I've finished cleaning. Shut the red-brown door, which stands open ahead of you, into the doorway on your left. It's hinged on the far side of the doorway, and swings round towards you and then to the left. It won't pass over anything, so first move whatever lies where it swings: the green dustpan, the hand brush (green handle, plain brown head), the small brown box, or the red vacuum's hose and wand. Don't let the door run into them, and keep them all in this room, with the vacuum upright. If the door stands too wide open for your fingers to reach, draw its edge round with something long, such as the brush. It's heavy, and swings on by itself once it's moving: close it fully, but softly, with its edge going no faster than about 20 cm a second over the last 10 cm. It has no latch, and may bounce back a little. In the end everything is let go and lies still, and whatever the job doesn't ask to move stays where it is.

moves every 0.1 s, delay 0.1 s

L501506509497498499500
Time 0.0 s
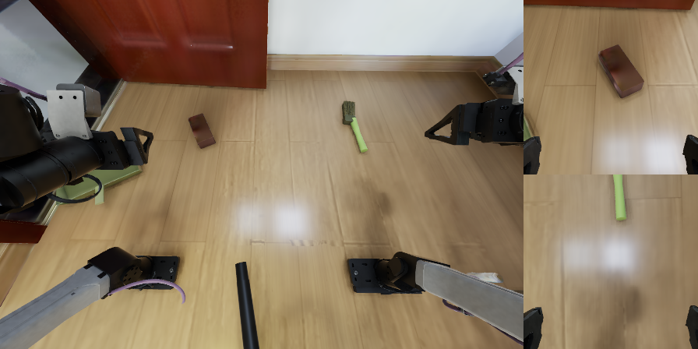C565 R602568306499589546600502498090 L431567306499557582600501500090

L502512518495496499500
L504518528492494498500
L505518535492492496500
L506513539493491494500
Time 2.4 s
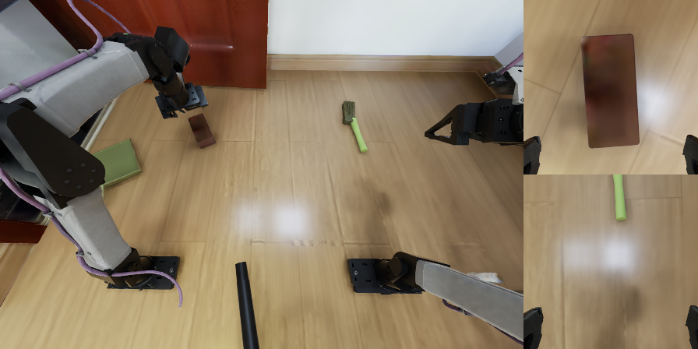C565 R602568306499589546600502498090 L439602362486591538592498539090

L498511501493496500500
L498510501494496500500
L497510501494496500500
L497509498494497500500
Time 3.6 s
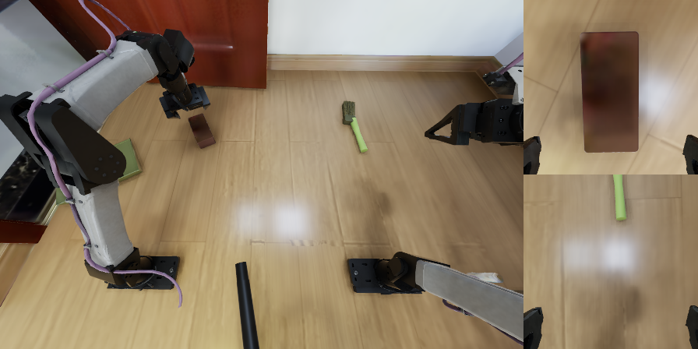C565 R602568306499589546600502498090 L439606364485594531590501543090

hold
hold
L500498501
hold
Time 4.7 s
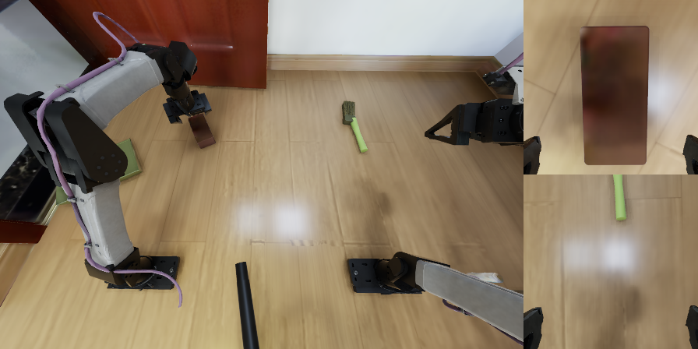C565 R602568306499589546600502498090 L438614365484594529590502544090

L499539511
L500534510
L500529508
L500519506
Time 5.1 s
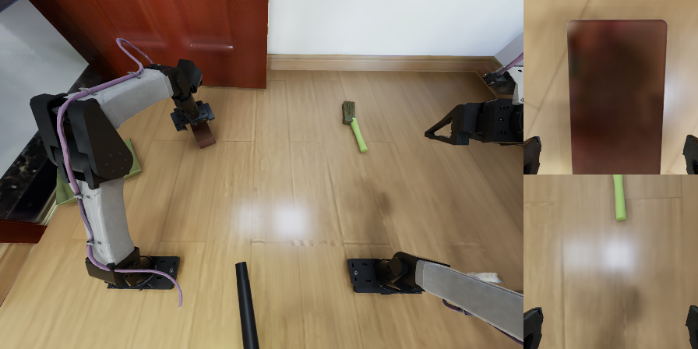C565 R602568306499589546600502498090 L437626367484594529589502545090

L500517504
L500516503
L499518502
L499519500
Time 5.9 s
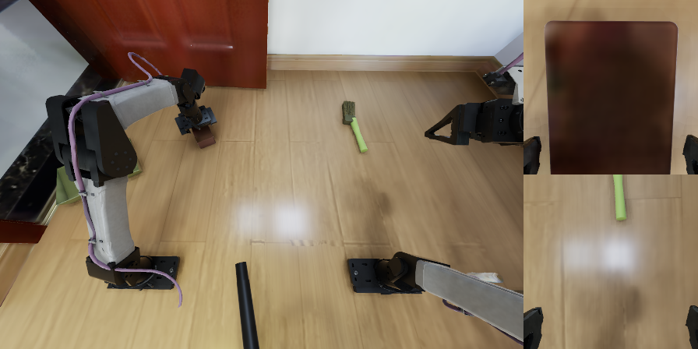C565 R602568306499589546600502498090 L437631369484594530589501545090

L499512499
L499510498
L500509498
L500509497
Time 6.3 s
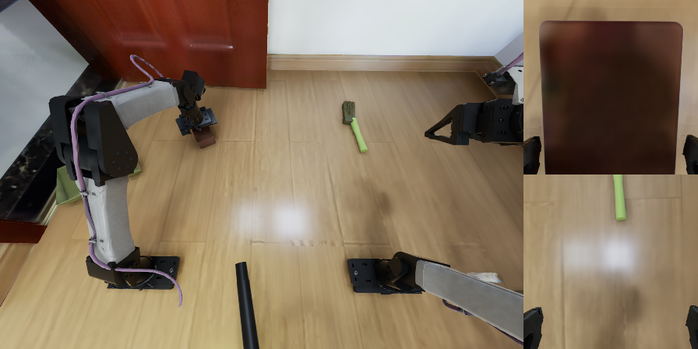C565 R602568306499589546600502498090 L437633369484594531589500545090

L500507497
L500505498
hold
hold
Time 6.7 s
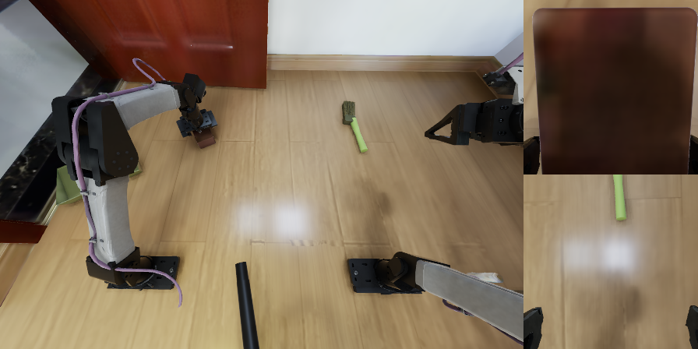C565 R602568306499589546600502498090 L437635369484594530590501544090

hold
hold
hold
L500500499500500500460
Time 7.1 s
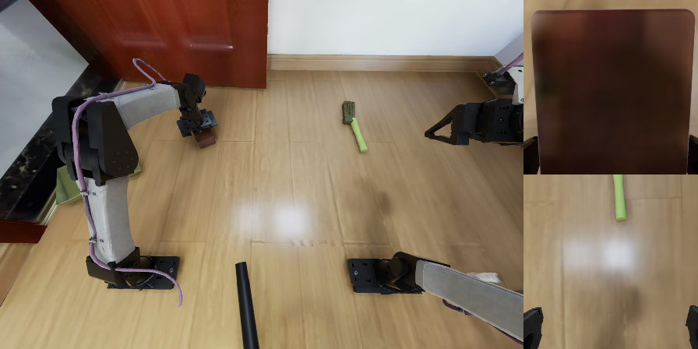C565 R602568306499589546600502498090 L437635369484594530590501544090

L500500500500500500460
L500499500500500499460
L500499500500500500460
L500499500500500500460
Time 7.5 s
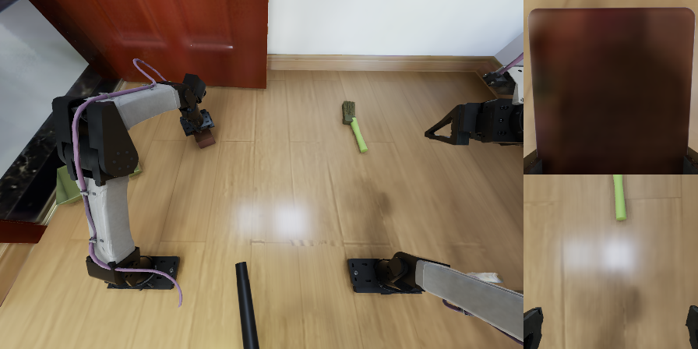C565 R602568306499589546600502498090 L437635369484594530590501544064

L500499500500500500460
L500489499500504500490
L500478497500509500490
L501468489500515500490
L503458481500520499490
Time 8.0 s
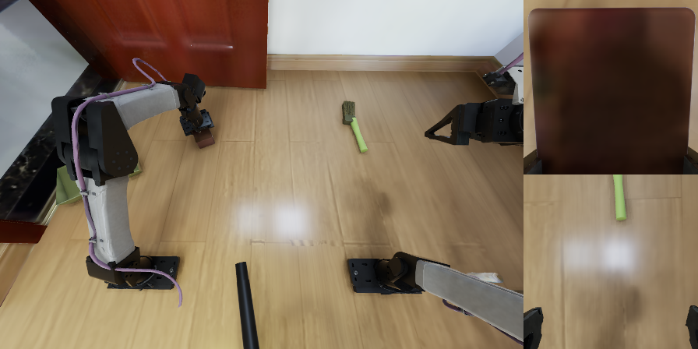C565 R602568306499589546600502498090 L437635368484594530591502541064

L505456471501522499490
L506457469504522498490
L507464468506521498490
L508471469507520498490
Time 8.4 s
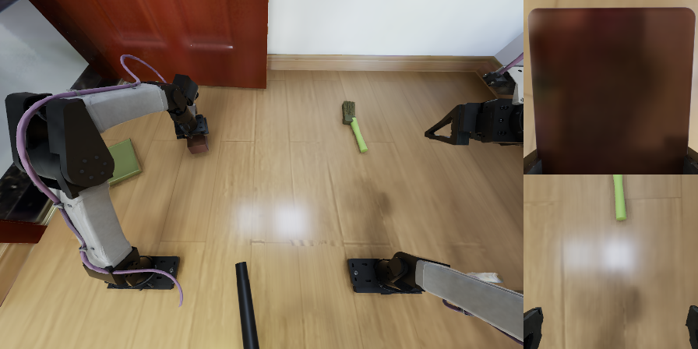C565 R602568306499589546600502498090 L436629354491596526598504520064

L509475471508520497490
L510476472509519497490
L510475474509519497490
L511475474510519497490
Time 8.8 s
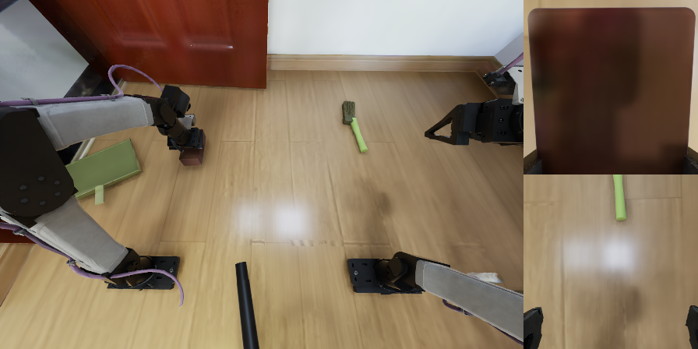C565 R602568306499589546600502498090 L436629341496597525600503505064

L513476474510520497490
L513478471509520497490
L513479471508520497490
L512480471508520497490
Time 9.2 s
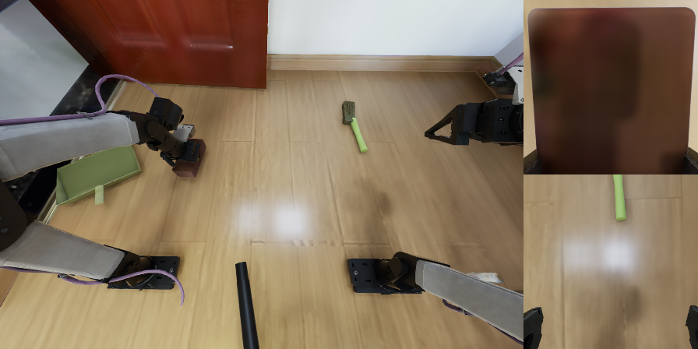C565 R602568306499589546600502498090 L436627327501596527599502488064

L512482470507520497490
L512483469507520497490
L512484468507520497490
L512484467507520497490
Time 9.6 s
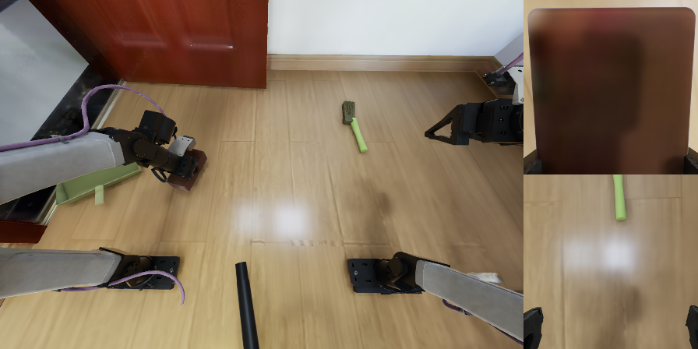C565 R602568306499589546600502498090 L437626314507596527596501471064

L511485466506520497490
L511486465505520497490
L510489463504520497490
L510491460503521497490
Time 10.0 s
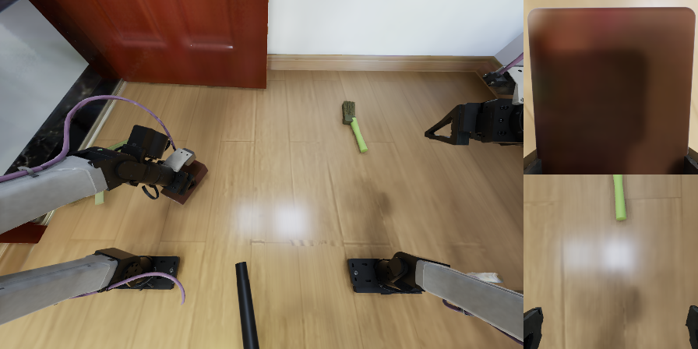C565 R602568306499589546600502498090 L438624302513595528589501454064

L510498461503522497490
L509503465502522497490
L508504475502518497490
L508507486502516497490
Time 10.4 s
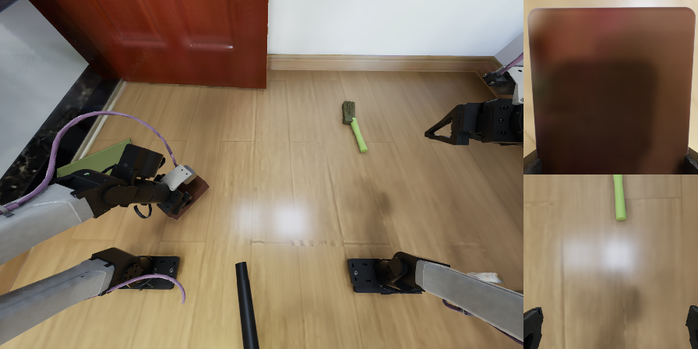C565 R602568306499589546600502498090 L438627288519595523577500437064

L509507494503514497490
L509508498504513497490
L509507501505511496490
L509504503505509496490
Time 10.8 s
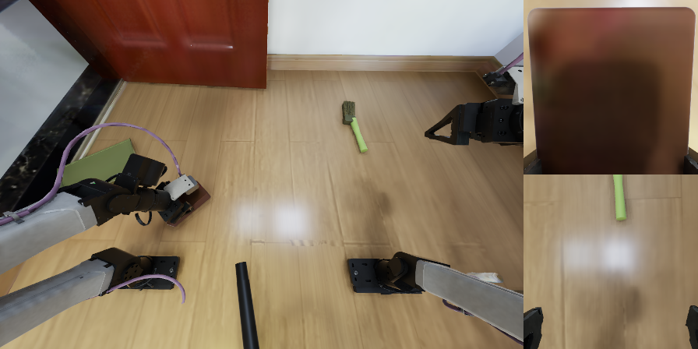C565 R602568306499589546600502498090 L438631284521596520570499429064

L509502505505507496490
L509501506504505496490
L508502506504504496490
L507503505504504496490
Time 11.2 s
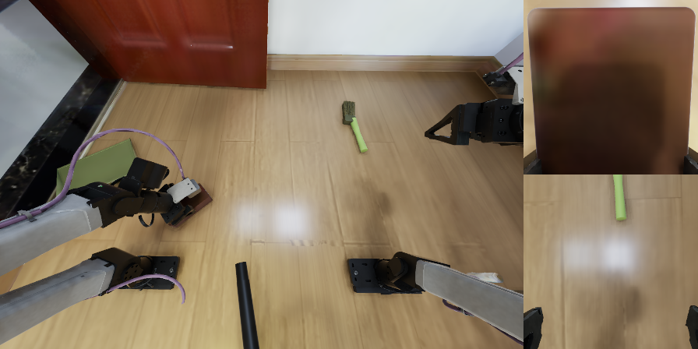C565 R602568306499589546600502498090 L439634283523595520566500425064

L507502505504503497490
L506501504502502497507
L505500502501502497500
L504499500
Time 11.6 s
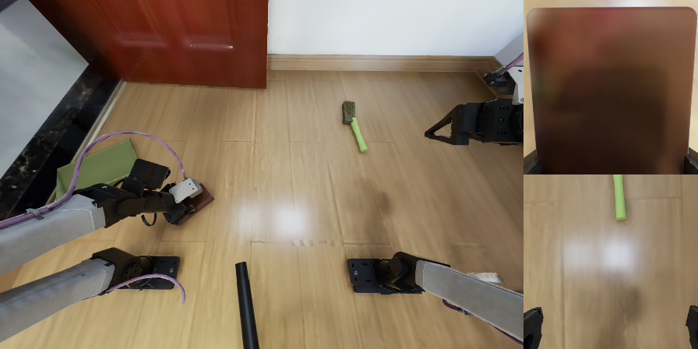C565 R602568306499589546600502498090 L439635285524595521565501424064

L504499500
L504499500
L504499500
L504499500501501498526
L504499500501501498526
L503498500501501498515
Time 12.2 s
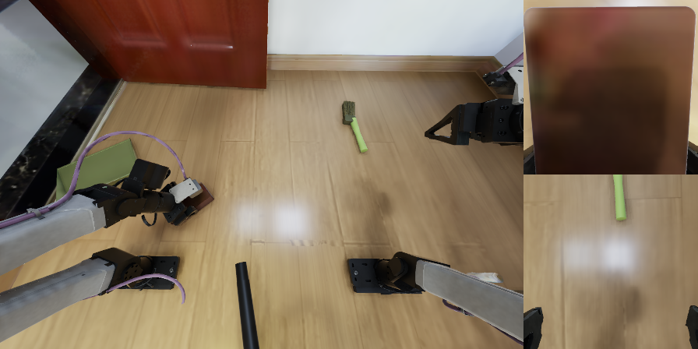C565 R602568306499589546600502498090 L440635284525594521564500423081

L503497502
L502497503
L501497502
L500498502
